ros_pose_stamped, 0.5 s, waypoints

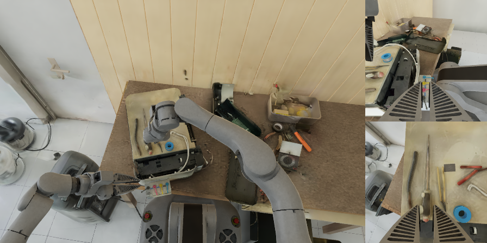R 528 207 231, 15 27 -95, 27 -94 -22, 27. L 337 243 229, 25 -74 -62, -96 -28 -4, 14. Camera 40 49 1277, 50 2 -87, 6 -100 1
right_pose: {position: {x: 0.5281, y: 0.2072, z: 0.2314}, orientation: {x: -0.980, y: -0.127, z: -0.092, w: 0.125}}
right_gripper: {position: 0.0273}
left_pose: {position: {x: 0.3367, y: 0.2428, z: 0.2295}, orientation: {x: 0.717, y: -0.545, z: 0.358, w: 0.246}}
left_gripper: {position: 0.0138}

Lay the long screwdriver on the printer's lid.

right_pose: {position: {x: 0.5143, y: 0.1343, z: 0.2757}, orientation: {x: -0.959, y: -0.121, z: -0.133, w: 0.217}}
right_gripper: {position: 0.0282}
left_pose: {position: {x: 0.3366, y: 0.2429, z: 0.2293}, orientation: {x: 0.717, y: -0.545, z: 0.358, w: 0.246}}
left_gripper: {position: 0.0143}
